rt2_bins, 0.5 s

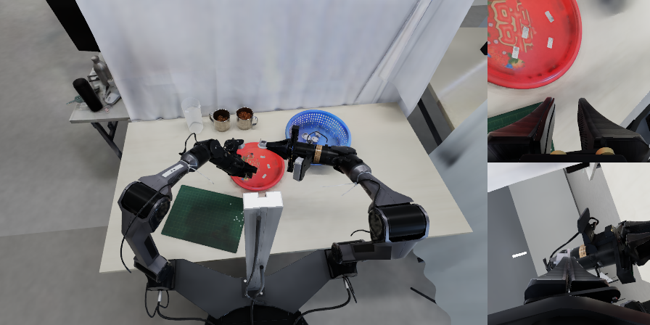R 299 -77 324, 36 93 -12, -32 0 -95, 2. L 298 -3 159, 6 -53 -84, -44 -77 46, 26. Camera -161 35 972, 53 -3 -85, -6 -100 0

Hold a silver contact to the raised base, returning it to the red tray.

0 151 121 110 93 94 136 255 153 124 85 174 118 127 191
